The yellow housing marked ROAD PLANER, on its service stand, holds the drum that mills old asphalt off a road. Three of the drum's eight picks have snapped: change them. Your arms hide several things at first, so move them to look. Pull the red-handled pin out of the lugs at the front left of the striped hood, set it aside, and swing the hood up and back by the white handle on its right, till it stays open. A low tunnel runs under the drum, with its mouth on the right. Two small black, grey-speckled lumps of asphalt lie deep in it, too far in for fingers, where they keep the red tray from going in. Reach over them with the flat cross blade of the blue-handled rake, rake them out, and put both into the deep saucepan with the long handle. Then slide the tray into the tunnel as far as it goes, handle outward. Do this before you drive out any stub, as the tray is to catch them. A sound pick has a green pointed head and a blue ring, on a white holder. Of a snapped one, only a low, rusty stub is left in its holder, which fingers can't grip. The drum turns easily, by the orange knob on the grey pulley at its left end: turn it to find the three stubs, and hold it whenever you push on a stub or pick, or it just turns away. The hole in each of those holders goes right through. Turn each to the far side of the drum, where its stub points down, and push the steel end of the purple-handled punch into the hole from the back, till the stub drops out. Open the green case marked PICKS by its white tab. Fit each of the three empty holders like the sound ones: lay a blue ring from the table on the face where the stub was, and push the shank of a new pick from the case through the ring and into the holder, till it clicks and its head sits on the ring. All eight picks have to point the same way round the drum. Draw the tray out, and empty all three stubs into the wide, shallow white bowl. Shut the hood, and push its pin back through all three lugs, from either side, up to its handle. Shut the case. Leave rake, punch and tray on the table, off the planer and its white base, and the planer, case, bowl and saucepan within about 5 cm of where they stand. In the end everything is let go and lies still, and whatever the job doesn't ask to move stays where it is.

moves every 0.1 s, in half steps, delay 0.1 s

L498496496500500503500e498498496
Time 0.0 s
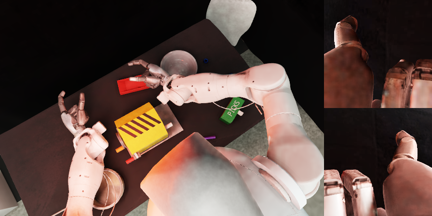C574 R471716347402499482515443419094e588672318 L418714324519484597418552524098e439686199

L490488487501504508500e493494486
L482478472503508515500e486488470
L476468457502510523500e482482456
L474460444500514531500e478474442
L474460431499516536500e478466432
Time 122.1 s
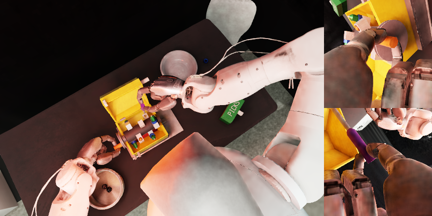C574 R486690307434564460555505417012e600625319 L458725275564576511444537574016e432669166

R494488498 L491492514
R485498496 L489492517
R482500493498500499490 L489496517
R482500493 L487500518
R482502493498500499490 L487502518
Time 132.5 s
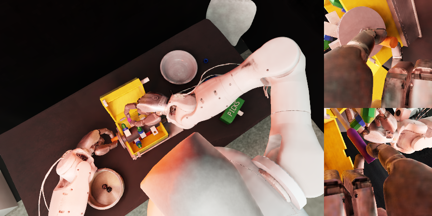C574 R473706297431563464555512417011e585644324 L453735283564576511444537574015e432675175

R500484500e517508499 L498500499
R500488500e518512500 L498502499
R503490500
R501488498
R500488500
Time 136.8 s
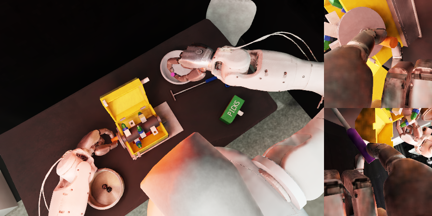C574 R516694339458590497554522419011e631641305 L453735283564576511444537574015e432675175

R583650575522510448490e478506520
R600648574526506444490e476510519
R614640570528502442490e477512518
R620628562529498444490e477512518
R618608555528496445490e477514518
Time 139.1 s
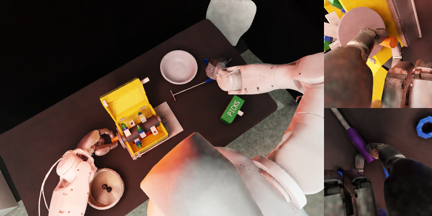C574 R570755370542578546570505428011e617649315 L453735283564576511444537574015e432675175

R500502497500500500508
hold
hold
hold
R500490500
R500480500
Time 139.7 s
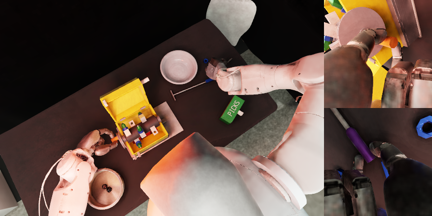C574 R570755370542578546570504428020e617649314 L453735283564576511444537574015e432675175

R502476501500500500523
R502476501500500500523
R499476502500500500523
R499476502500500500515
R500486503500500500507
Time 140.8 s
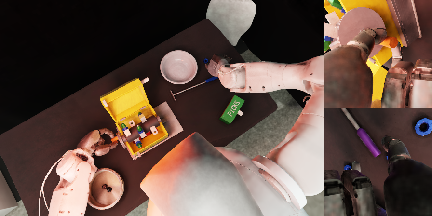C574 R573748369543580542566505425054e625646309 L453735283564576511444537574015e432675175

R569482490491544524500e554494457
R588474485490554531500e566490440
R601464483492562535500e572486427
R610458478494568535500e569482417
R616450474494570535500e564478408
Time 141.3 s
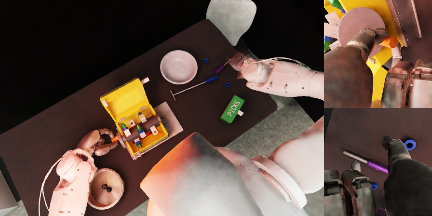C574 R597740365532594514515510402054e640642293 L453735283564576511444537574015e432675175

R609438476499568536500e556476399
R608436471503566534500e546474398
R599436469504560529500e535472402
R588438470505552525500e522474411
R570446473506542521500e515478423
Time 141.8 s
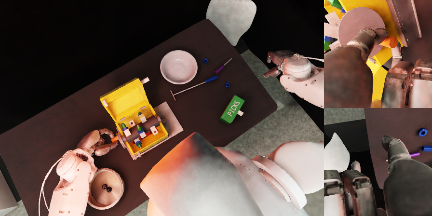C574 R623722357506600504455506411054e651636270 L453735283564576511444537574015e432675175

R552458478504532514500e508484444
R530476486504518508500e503490469
R512492495502506504500e500496487
hold
hold
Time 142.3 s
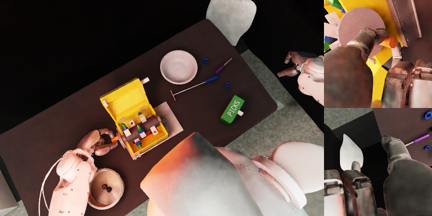C574 R631717354499600506442505419054e653633260 L453735283564576511444537574015e432675175

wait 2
R492506494497500503500e500498503
R471526476490498512500e498494509
R445546454481498523500e496490515
R427560431473502532500e496488520
R414566412469506540500e494484523
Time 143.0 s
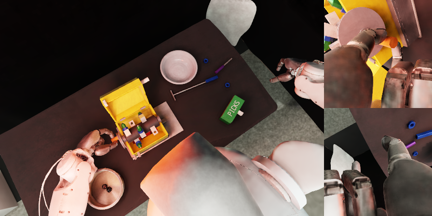C574 R620726344482598492443483420054e652631263 L453735283564576511444537574015e432675175

R412562400466510544500e492484528
R417554394463514544500e491484529
R426544396464520540500e491488529
R438534403466526534500e491490529
R450526416468528528500e491492526
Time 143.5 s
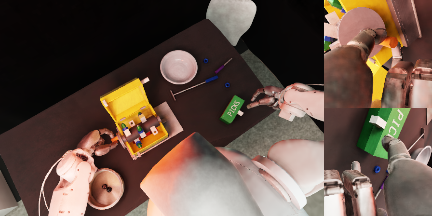C574 R598739317442576470447437443054e650628269 L453735283564576511444537574015e432675175

R464520431475524521500e492496522
R477514449481520513500e494498516
R488508471489512507500e497498510
R496502489e499500504
hold
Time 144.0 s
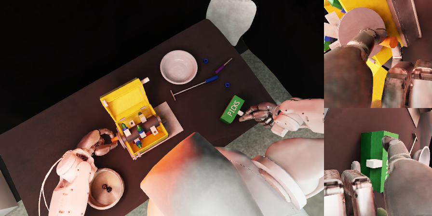C574 R592742306429564470448424461054e649627274 L453735283564576511444537574015e432675175

hold
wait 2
R487500503
R476500506
R479500506
R484492507
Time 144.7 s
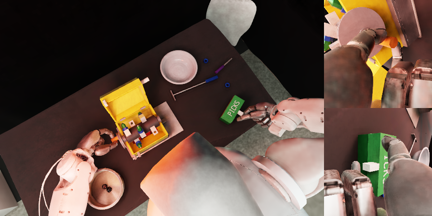C574 R589742306429564470448424461054e649627274 L453735283564576511444537574015e432675175

R482484509
R489478507
R493474505
R496480502e496482499
R495482503e493482505
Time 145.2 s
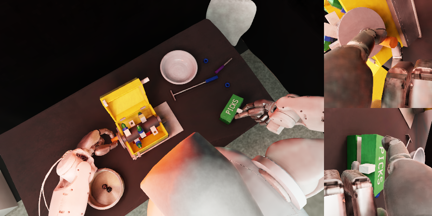C574 R586736308429564470448424461054e649626272 L453735283564576511444537574015e432675175

R492480506
R493484505
R491484505
R487480510
R491484508
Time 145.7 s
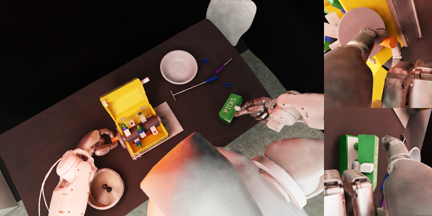C574 R584732310429564470448424461054e648623272 L453735283564576511444537574015e432675175

R488486508e493488512
R483484511e491488516
R488490505
R486492507
R481490513
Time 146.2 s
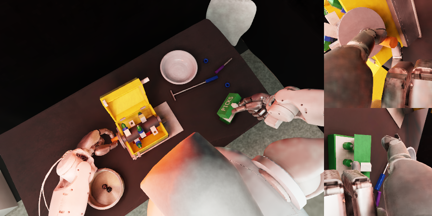C574 R580728312429564470448424462054e647621274 L453735283564576511444537574015e432675175

R485492511
R484494510e493496518
R478494513e491496524
R485496508
R484498510
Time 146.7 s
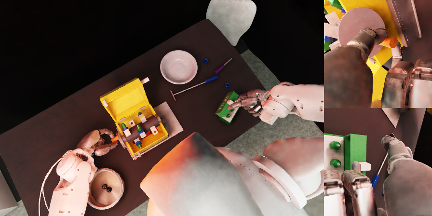C574 R576726315429564469448424461054e646622277 L453735283564576511444537574015e432675175

R480500515
R484500513
R485502511
R483504511e491502524
R483504511e489500525
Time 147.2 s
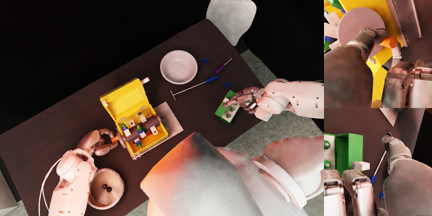C574 R571726318429564470448424461054e645624280 L453735283564576511444537574015e432675175

R492504504
R496488502
R499476502
R499484502
R499484502500500500493
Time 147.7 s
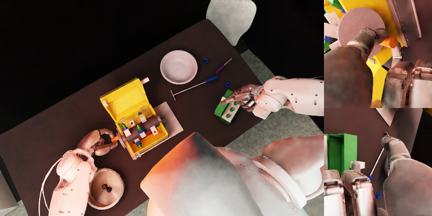C574 R570724319429564470448424461054e644622281 L453735283564576511444537574015e432675175

R499476502499498502493e493476496
R499484502e490478502
R501486498498500499484
R500476500500500500484
R500484500500500500495
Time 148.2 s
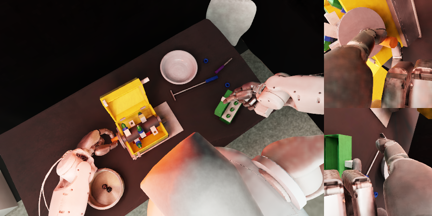C574 R569718319429563469449423461032e644619280 L453735283564576511444537574015e432675175

hold
Re493492505
Re493492505
hold
hold
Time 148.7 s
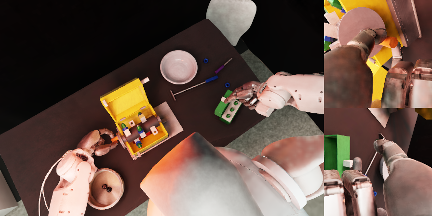C574 R569718319429563469448423462032e643618280 L453735283564576511444537574015e432675175

hold
R499504507504500501500e502506501
R498512530512498505500e505522507
R498522556519494508500e508542515
R495532574526488509500e508558525
R489542582532482509500e503570534
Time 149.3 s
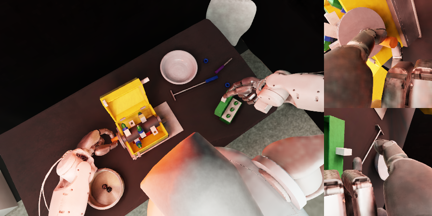C574 R569723330428564475454428448032e643626284 L453735283564576511444537574015e432675175

R479550584536474507500e491576545
R469554584540464505500e478574557
R460556579543456499500e464568564
R455552575542448491500e451554568
R458542572544442485500e441538568
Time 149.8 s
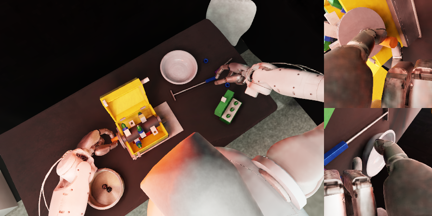C574 R562737354437574476481455413032e637642298 L453735283564576511444537574015e432675175

R465532567542440481500e433518567
R468506575541440477500e430498561
R480494574537446474500e438488549
R491488563531456476500e448484537
R499484551522468480500e460484526
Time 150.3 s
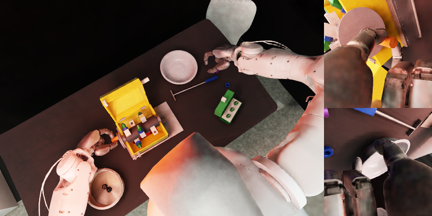C574 R557741372468593481524488404032e622645312 L453735283564576511444537574015e432675175

R500488531513482487500e476488513
R499494510504494495500e491496505
hold
hold
hold
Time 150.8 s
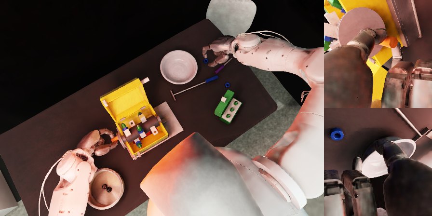C574 R557739376475595483531492405032e615643315 L453735283564576511444537574015e432675175

hold
R502520510509494489500e482502509
R506552534530480465500e446502527
R497558550544470451500e418504536
R487536541535474464500e433504527
R490512518516488487500e471502510
hold
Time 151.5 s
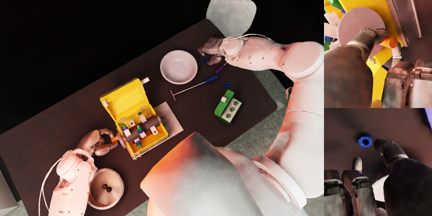C574 R557749384504600508548505412032e604644320 L453735283564576511444537574015e432675175

hold
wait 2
R501510498500504500500
R503518500500506500500
R500512500
R500512500500502500500
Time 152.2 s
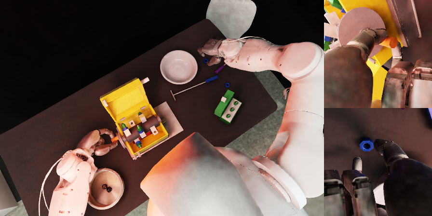C574 R557751384504600508545505411032e603645321 L453735283564576511444537574015e432675175

R500516500500504500500
R500510500
R500510500
R500514500
R498510499
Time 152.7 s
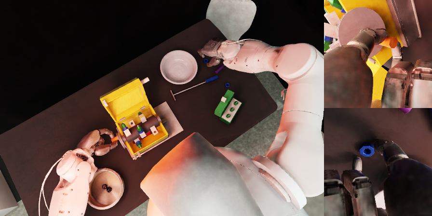C574 R557755384504600508544505410032e602646321 L453735283564576511444537574015e432675175

R500500500
R500500500
R497496500
R498492499
hold
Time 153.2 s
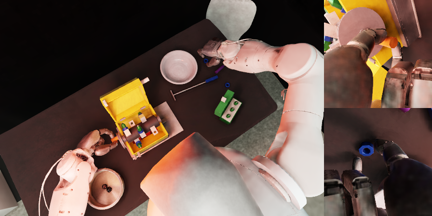C574 R557753384504600508544506410032e602646321 L453735283564576511444537574015e432675175

hold
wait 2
R500504500
R500506500500498500500
R499506502499498502495
R499504502499498502495
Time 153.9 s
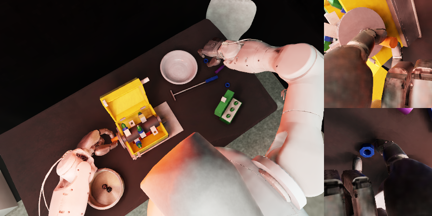C574 R557755385504600508545505411030e602647321 L453735283564576511444537574015e432675175

R498502499500500500471
R497500500500500500473
R499500502500500500483
R500500500500500500483
R500500500500500500483
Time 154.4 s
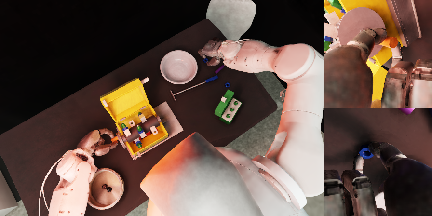C574 R557755385504600508545505411018e602646321 L453735283564576511444537574015e432675175

R500488500
R500476500
R500472500
R500472500
R500484503
R500496503
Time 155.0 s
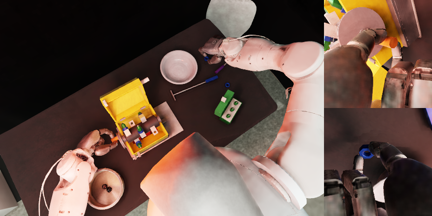C574 R557749385504600508545505411018e605643320 L453735283564576511444537574015e432675175

hold
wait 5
R490492497500498503490e503496500
R463466488498490509490e508484496
R434430476494480516490e515468494
R412396462492470522490e522458490
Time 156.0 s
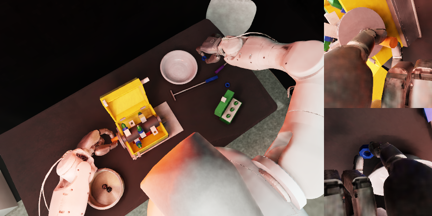C574 R549741381497600505552506415018e607639319 L453735283564576511444537574015e432675175

R402372446492462525490e528454485
R402354431492456528490e532454480
R410346417495452527490e536456476
R425348409499452526490e536464473
R443362406502454523490e535472474
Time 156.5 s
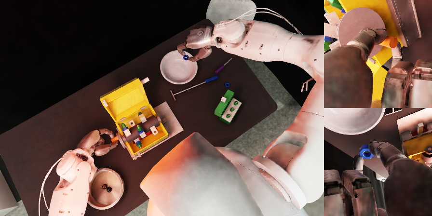C574 R524703360473596492580518443018e614629314 L453735283564576511444537574015e432675175

R463384414504460517490e531480476
R478414432504468511490e523486482
R489450460503482505490e513494490
R496482486503494503490e507498495
hold
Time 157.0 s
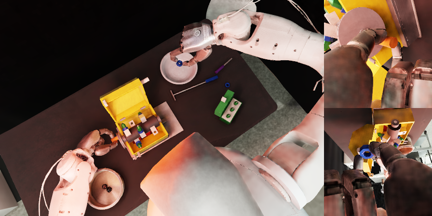C574 R519683345467593487589527464018e619624310 L453735283564576511444537574015e432675175

hold
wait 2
R492508494503496497490e491496505
R473528473513480487490e464482514
R450556445528462479490e430470527
R431580414533444476490e401470534
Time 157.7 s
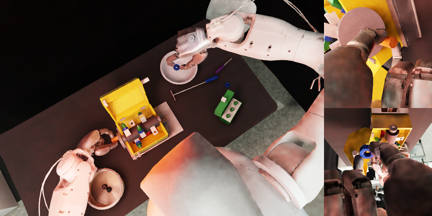C574 R513690339476597494596522481018e610622313 L453735283564576511444537574015e432675175

R426594380533430476490e377478535
R430602353530422483490e363490529
R442600336522420490490e362504518
R460588339512424492490e373516508
R479566363505440497490e401520500
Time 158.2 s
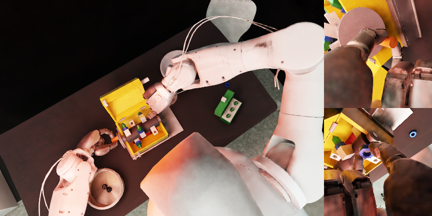C574 R496715301489599508585505553018e581619319 L453735283564576511444537574015e432675175

R492538413501464498490e442514498
R497514466500486500490e477508499
R500502494
hold
hold
